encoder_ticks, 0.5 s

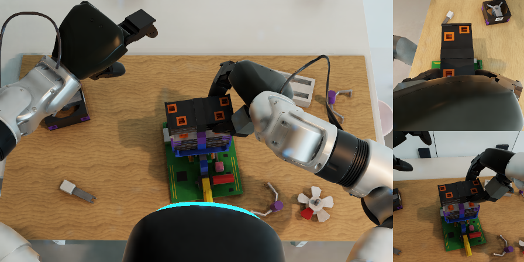R joints -68 -39 57 -15 46 72 -17, 314 1 174, -17 64 -75, 98 21 -4, 43, tips -31 58 136, -32 108 128, -56 40 57. L joints -69 72 -84 8 4 -10 32, 380 127 225, 41 -40 -82, 55 -61 57, 60, tips 8 48 133, 8 118 137, 43 42 57. Camera 0 0 859, 38 4 -92, 9 -100 -1
1276,1602,2695,1875,2566,2871,1860,43,-31,58,136,-32,108,128,-56,40,57,1258,2866,1096,2136,2088,1930,2408,60,8,48,133,8,118,137,43,42,57

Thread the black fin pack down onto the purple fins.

1269,1602,2684,1881,2560,2875,1858,0,-31,58,136,-32,108,128,-56,40,57,1258,2866,1096,2136,2088,1930,2408,66,7,49,133,8,118,137,43,42,57
